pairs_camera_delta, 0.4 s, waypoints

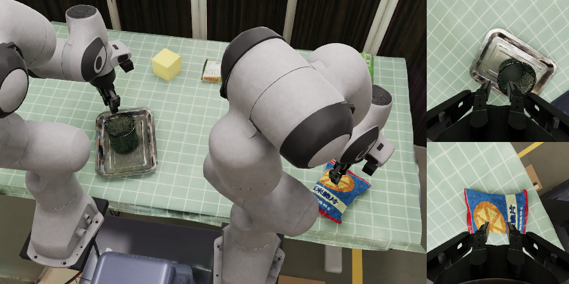R 342 87 1215, 0 57 82, -66 62 -43, 33. L -299 -110 1306, 2 59 81, 59 65 -48, 32. Camera 1155, 0 -58 -82

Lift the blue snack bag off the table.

R: position x=+4 y=+4 z=+0 rotation rx=-0.3 ry=-0.1 rz=-0.5 grip=+1 | L: position x=+0 y=+2 z=+1 rotation rx=-0.3 ry=-0.2 rz=-0.2
